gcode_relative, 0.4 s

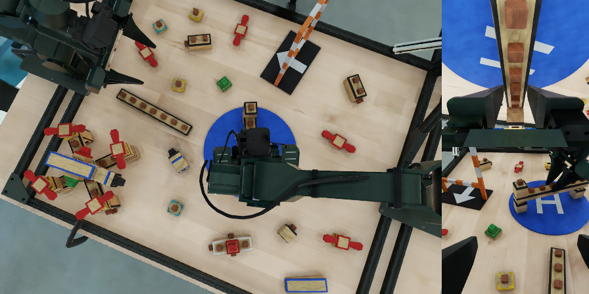R -26 -225 197, -9 87 -48, 99 11 0, 80. L 36 54 68, -47 -22 -86, 41 -91 1, 31. Camera 158 31 766, -14 -7 -99, -38 93 -1

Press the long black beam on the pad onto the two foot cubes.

T2 G91 G1 X0.2 Y1.9 Z-1.0 A0.0 B-0.6 C-0.6 S20.2
